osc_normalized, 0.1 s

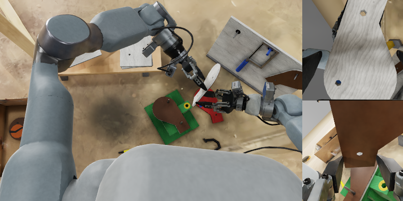R 321 -114 233, 6 97 -24, 82 -19 -55, 48. L 362 -124 274, -57 -73 -37, 60 -6 -80, 101. Camera 103 41 1190, 20 2 -98, 11 -99 0

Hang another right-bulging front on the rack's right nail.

[0.021, -0.039, -0.012, -0.019, 0.011, -0.074, 0.91, 0.027, 0.042, 0.028, -0.004, 0.006, -0.003, -1.00]
